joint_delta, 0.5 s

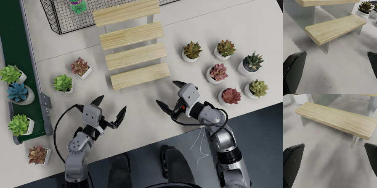R joints -14 -24 2 -21 23 43 31, 317 -79 62, 67 64 -36, 66 -75 -11, 82. L joints -5 25 6 -24 -28 40 -29, 305 98 63, 74 -61 -29, -57 -79 22, 82. Camera 144 29 825, 23 -3 -97, -14 -99 0

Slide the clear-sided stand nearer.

R619393321436581489614500 L438406431363541762793449
